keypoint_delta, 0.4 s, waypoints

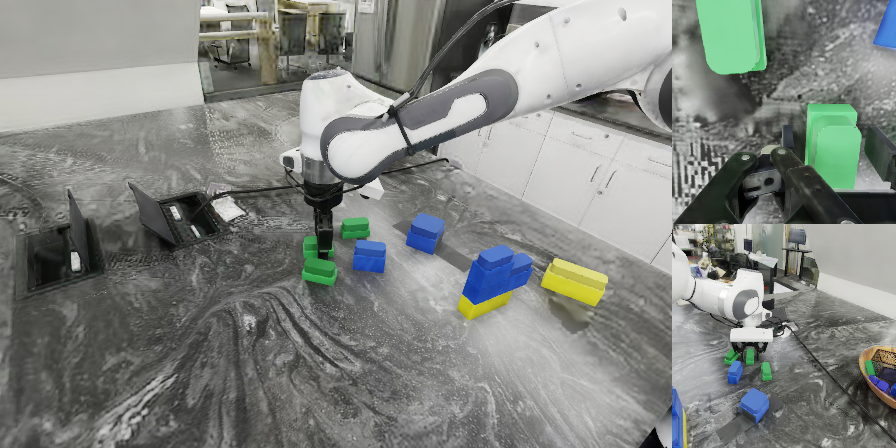R -11 482 601, 0 100 -1, 10 -1 -99, 56. Camera 499, 2 57 82, 100 -4 0

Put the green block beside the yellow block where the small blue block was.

R503498499501500498500501507
